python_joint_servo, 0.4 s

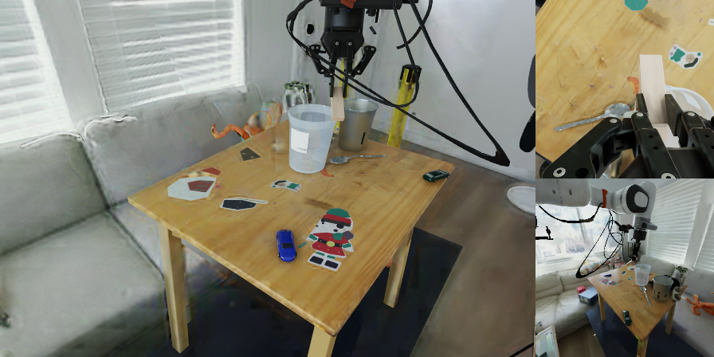R joints -8 13 -2 -78 9 85 47, 597 -57 207, -9 17 -98, 83 56 2, 24. Camera 323 605 420, 48 -71 -52, -83 -56 0
arm.servo_j([-0.137, 0.235, -0.030, -1.359, 0.151, 1.487, 0.825])
arm.gripper.move(0.024)

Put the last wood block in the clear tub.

arm.servo_j([-0.085, 0.276, -0.037, -1.288, -0.014, 1.589, 0.925])
arm.gripper.move(0.000)
